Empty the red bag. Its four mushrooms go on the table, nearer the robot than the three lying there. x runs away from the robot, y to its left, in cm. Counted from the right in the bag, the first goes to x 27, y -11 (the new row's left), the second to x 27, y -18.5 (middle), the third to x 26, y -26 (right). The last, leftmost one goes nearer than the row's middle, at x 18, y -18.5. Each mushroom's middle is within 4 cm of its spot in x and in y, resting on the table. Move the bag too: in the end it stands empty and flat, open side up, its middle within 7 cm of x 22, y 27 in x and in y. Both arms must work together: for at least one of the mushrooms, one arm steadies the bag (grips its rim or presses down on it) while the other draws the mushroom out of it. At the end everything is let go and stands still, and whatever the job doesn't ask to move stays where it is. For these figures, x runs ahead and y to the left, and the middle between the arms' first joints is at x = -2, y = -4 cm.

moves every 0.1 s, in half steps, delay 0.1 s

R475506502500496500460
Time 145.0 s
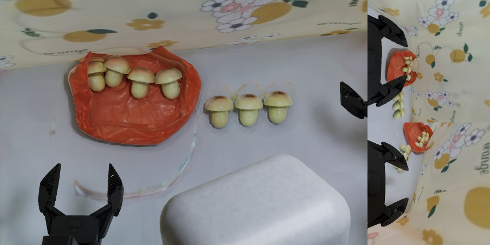C577 R589721327468560573592501540093e594710209 L454717283500524597600499500092e464666141

R452512507498492500460
R432516508498488500460
R428514509498488498463
R426516509498488498478
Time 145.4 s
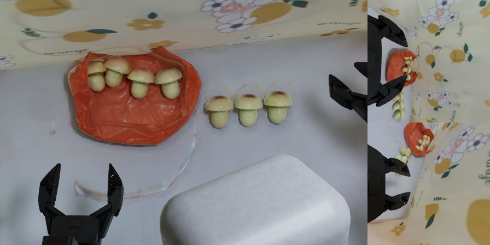C577 R580723329464561571590500544052e594710211 L454717283500524597600499500092e464666141

R424516511500488498487e514500516
R424518511498488500500e513500518
R426518507498486500500
R426516511498486498500
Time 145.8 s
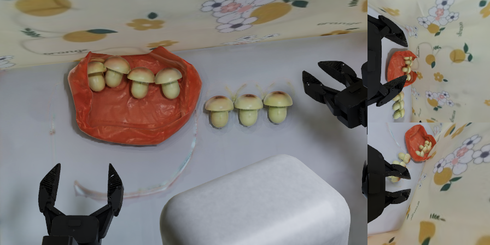C577 R565727331460562568586500551035e595711214 L454717283500524597600499500092e464666141

R426516511498488498500
R426514511498488500500
R426516511498488500500
R427518511498488498500
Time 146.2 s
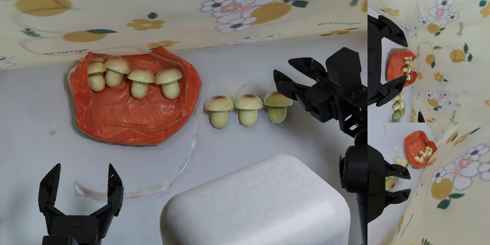C577 R551730333455563563581500558035e594712220 L454717283500524597600499500092e464666141

R427518511500488498500
R427518513500488498500
R427518513498488500500e495502544
R425516513498488500500e495502548
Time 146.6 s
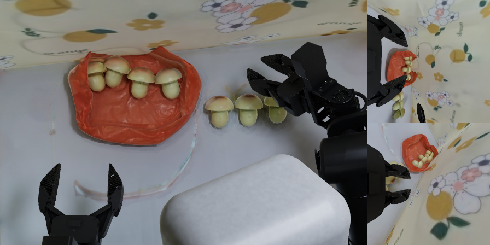C577 R537734335450564559576500565035e592713227 L454717283500524597600499500092e464666141

R431516516498488498500
R427518515498488498500
R427518515498488498500
R425516515500488500500
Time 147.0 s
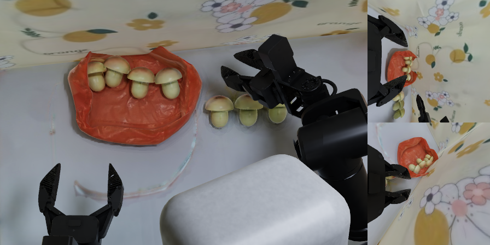C577 R523738338447566554571500570035e589713235 L454717283500524597600499500092e464666141

R427516517500488500500
R431516514498490500500
R454508509500492500500
R462506508500494500500e501494531
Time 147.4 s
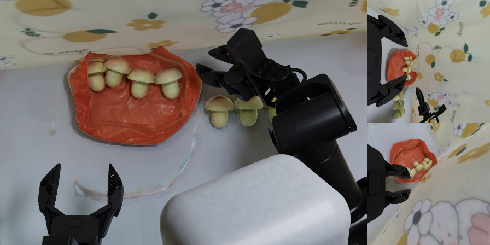C577 R510741341443566549566500575035e584713242 L454717283500524597600499500092e464666141

R466510509498494500500e503492533
R470508510500494498500
R474506508
R475506504500496500500
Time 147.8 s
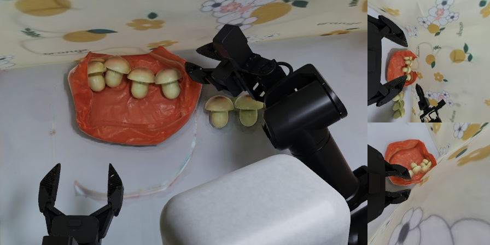C577 R504743342442566547563500578035e584712247 L454717283500524597600499500092e464666141

R479504503e503494521
R483502504e507494521
R489502504500498498500
R489502504
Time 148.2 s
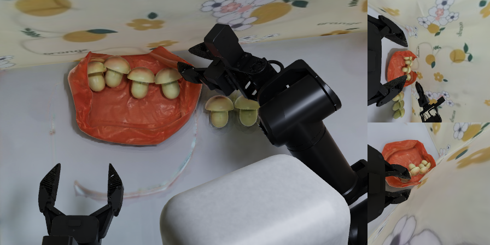C577 R500744343441566546562500579035e583711250 L454717283500524597600499500092e464666141

R490502502
R488504502500498500500
R490500500e506496513
R494498501e506496511
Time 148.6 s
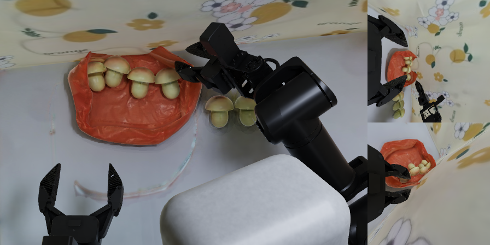C577 R499744343441567545561500579035e583711252 L454717283500524597600499500092e464666141

hold
hold
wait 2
R493518507500498500500
R486534514500496500500
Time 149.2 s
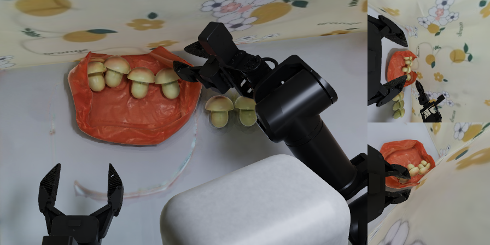C577 R498744344441566545561500580035e584711253 L454717283500524597600499500092e464666141

R486538512
R493522507498498500500
R491514505500496500500e511492518
R489514506e515490520
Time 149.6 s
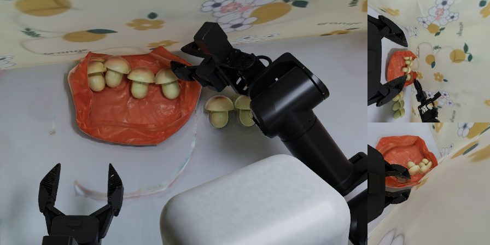C577 R496750346440567544559500581035e583710254 L454717283500524597600499500092e464666141

R495518507
R493514505
R493512505500498500500
R493510503
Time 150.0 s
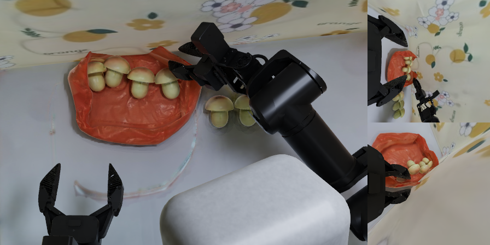C577 R495753347440567543558499581035e585709257 L454717283500524597600499500092e464666141

R493508503
R493510503e510492516
R491506503500498500500e513490518
R500504502
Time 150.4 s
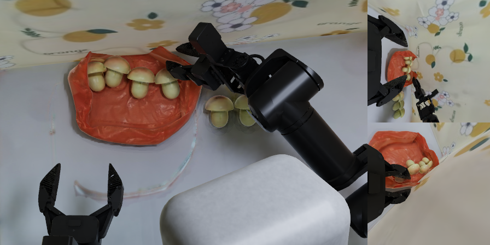C577 R493755348439567543558500582035e585708258 L454717283500524597600499500092e464666141

hold
hold
hold
R500500500500500502466
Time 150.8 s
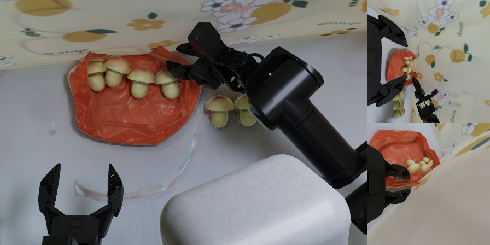C577 R494755348439567543557499582035e586708259 L454717283500524597600499500092e464666141

R500500500500500500466
R502502500498500500475
R500502500498500500494
hold
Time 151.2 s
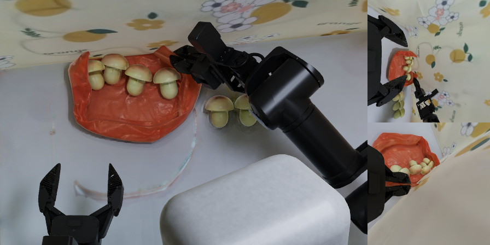C577 R493755348439567542557500582002e586708259 L454717283500524597600499500092e464666141

hold
hold
R502482500
R502462500
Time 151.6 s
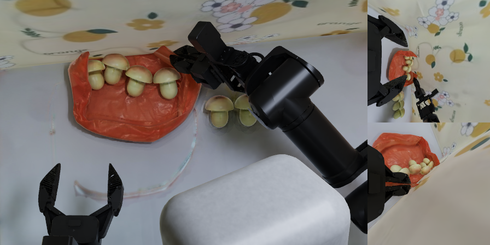C577 R493755348439567542557500582001e586707260 L454717283500524597600499500092e464666141

R497466504
R493480505
R496492499
R496494499
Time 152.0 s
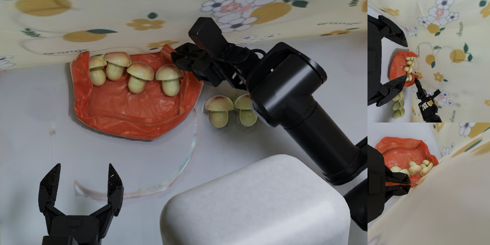C577 R494751348440568542557500582001e586707261 L454717283500524597600499500092e464666141

R496494499
R496494499
R498496500
hold
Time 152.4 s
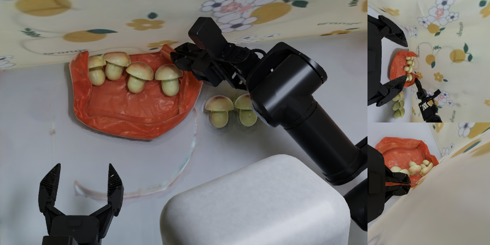C577 R494751348439567542557500582001e586707261 L454717283500524597600499500092e464666141

hold
hold
hold
R497498493493492503500 L500500500500500500460
R494496485489486506500 L500500500500500500460
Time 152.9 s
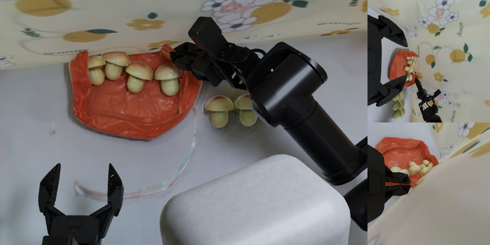C577 R493751347438567540556501583001e587707261 L454717283500524597600499500091e463666141

R496496487493482503500 L500500500500500500460e450494498
R494500483498478500500 L500500500500500500471e433492500
R489502476500474498500 L508502499500504500487
R488502472500472498500 L500502498500500500495
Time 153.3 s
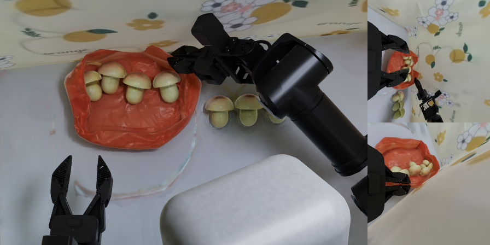C577 R491750344431567528543506590001e590704265 L454716283500524597600500500049e456665141

R487502468500470498500 Le441492505
R487504466500468498500 Le424490507
R483504463502468498500 L508502499
R483504463502468498500
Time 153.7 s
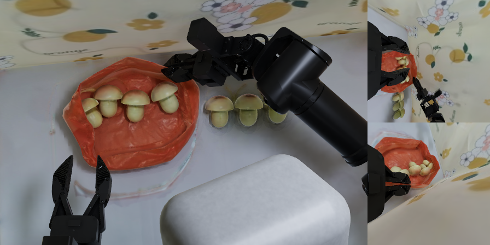C577 R488750336427567512522507597001e593700270 L454716283500524597600500500047e450664142

R482504459500466498500 Le459494506
R482504459501466496500 Le454494507
R480504457503466496500 L498510498494504501500
R477504454502466498500 L493520493488504500500
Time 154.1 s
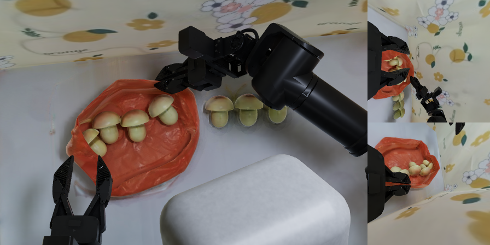C577 R483750327426567494498506600001e593697275 L454717283500525597600500500047e445663142

R477506452500468498500 L489528490481508503500
R475504452500468498500 L487534490477510505500
R475502452500470498500 L485536490475512506500
R477502454502472498500 L485534490475512504500
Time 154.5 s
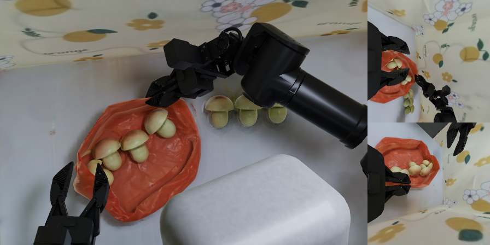C577 R479750317430567478475506597001e590694279 L452724280506539592600500494047e440661143

R476502456502474500500 L485534490475512504500
R478502458500474500500 L485534492477512507500
R489502476500486498500 L490516498487508506500
R492504485500490498500 L491512503489506504500e454496521
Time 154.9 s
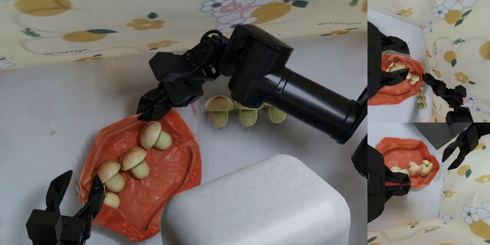C577 R475750308434567466458506591001e586693281 L450733277511555583599500486047e433660146

R493508483500490500500 L494520499485508504500e450498525
R489510480500490500500 L490520498487508506500
R494506489500494498500 L493506505495504505500
R496508497 L495506503495504503500
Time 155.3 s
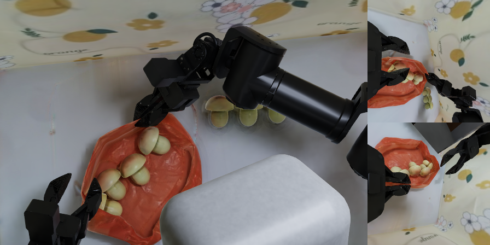C577 R473751304437567461453506588001e584693282 L449737275514563577598500483047e427660149

R500512502 L496508501493506503500
R500514500 L495508503493506503500e462496523
R498514500 L495506505495504503500e464496523
R498514498 L493508503493504505500
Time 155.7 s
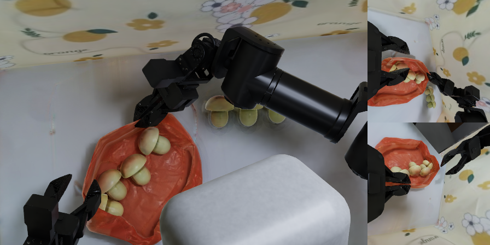C577 R473752305437568461452506588001e583693282 L448739275516566573598499480047e423660151

R500514498 L494510501493502503500
R500514498 L493506505495504503500
R498510498 L495504503
R498506498 L495500505
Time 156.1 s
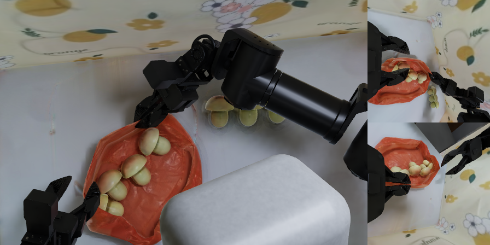C577 R473754305437567461452506588001e583693281 L448741274517570570598498478047e420660153

R498504498 L497498506
R498504498 L497498506
L499500506
L499500504
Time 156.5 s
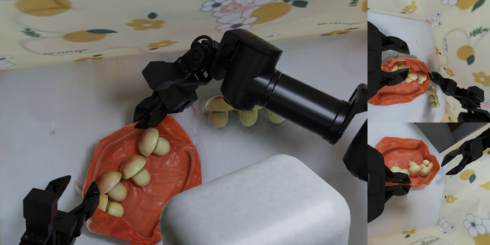C577 R473755304437567461452506588001e583693281 L447741274517570570597499477047e420660153

hold
hold
hold
L501524508
L502544516
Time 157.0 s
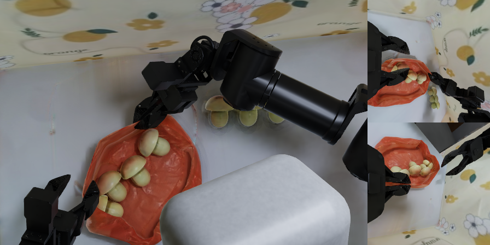C577 R473755304437568461452506588001e582693281 L447742275516570570597500477047e419661154

L504548517
L504526511
L503520509500502500500
L502522510
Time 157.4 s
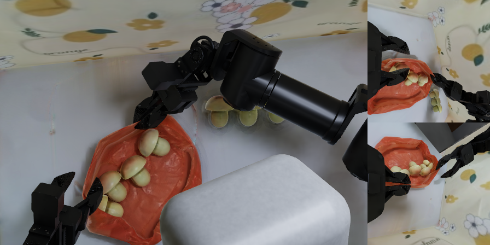C577 R473755304437568461452506588001e582693281 L448748277517570569597499477047e417666158

L502524510
L503518509
L501514508
L499514508
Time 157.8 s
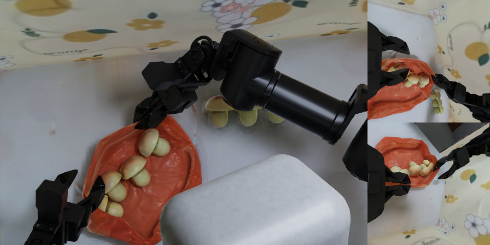C577 R473755304437568461452506588001e582693281 L448753279517570569597500477047e416669160

L499514506
L501514506502502500500
L501510504
L502506502
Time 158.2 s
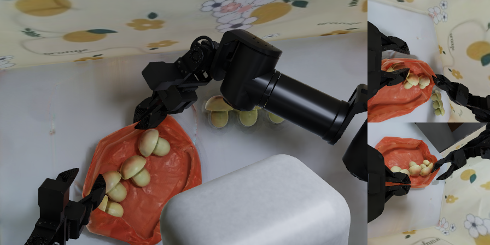C577 R473755304437568461452506588001e582693281 L448756280517570570597500476047e415671162

hold
hold
hold
hold
R500500500500500500540 L500500502500500500460
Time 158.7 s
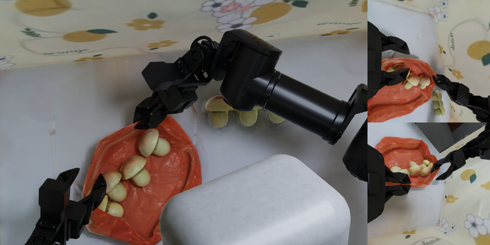C577 R473755304437568461452506588001e582693281 L448756280517570570597500476047e415671162

R500500500500500500540 L500500500500500500460
R500500500500500500540 L500500500500500500461
R500500500500500500540 L500500498500500500479
R500500500500500500540 L500500498500500500494
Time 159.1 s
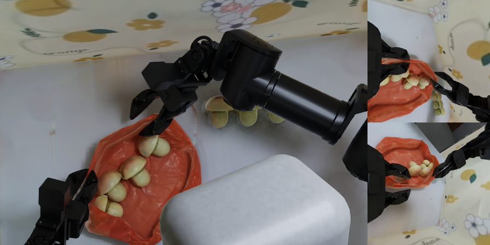C577 R473755304437568461452506588043e582693281 L448756280517569570597500476004e415671162

R500500500500500500540
R500500500500500500530
R500500500500500500517
R500500500500500500507
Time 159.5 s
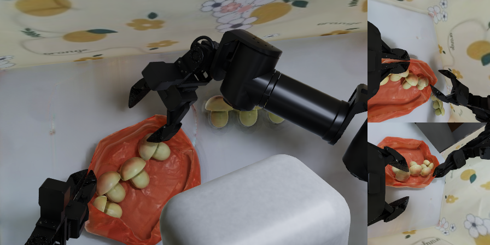C577 R473755304437568461452506588088e582693281 L448756280517569570597500476001e415671162

hold
hold
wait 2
R505478505498508500500
R509454507494516499500
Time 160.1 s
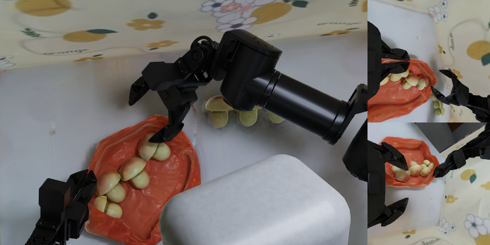C577 R473755304437568462453507588093e583694281 L448756280517569570597500476001e415671162

R511448506492524501500
R510458503488530500500
R511474496486532500500
R509478495488532502500
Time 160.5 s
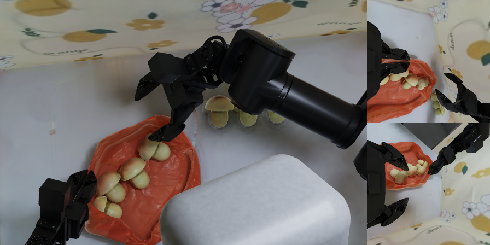C577 R475747305432566469470514594093e588695278 L448756280517569570597500476001e415671162

R507486493486532502500
R507490493486534502500
R505492493486534502500
R504492488485534504500
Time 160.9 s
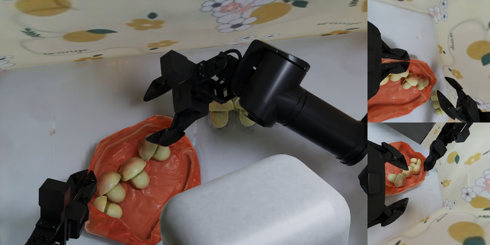C577 R477745305426564480494523597093e591700271 L448756280517569570597500476001e415671162

R502494490485534504500
R504496488483532504500
R502494490484532502500
R503494492486534500500
